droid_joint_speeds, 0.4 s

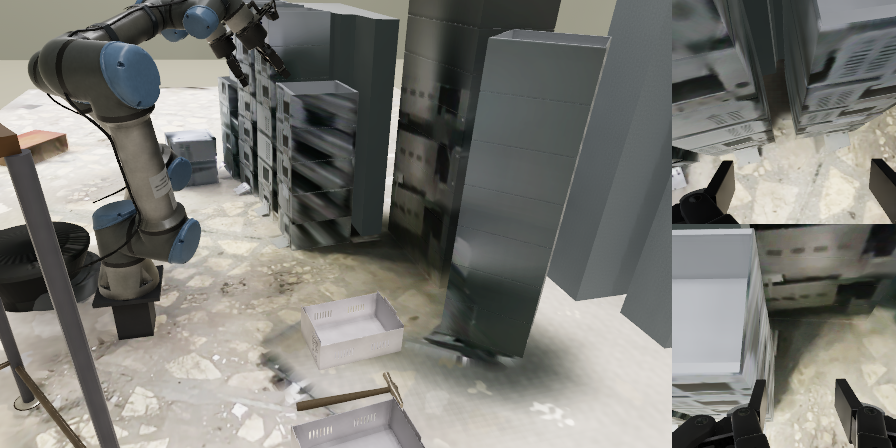R joints -29 -76 -92 -75 59 46, 467 31 648, 64 8 -77, 12 -99 0, 48. L joints -46 -53 -112 -84 71 41, 374 307 565, 49 1 -87, -2 -100 -2, 88. Camera 244 -1444 910, 23 86 -45, 97 -24 3

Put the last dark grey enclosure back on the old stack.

done
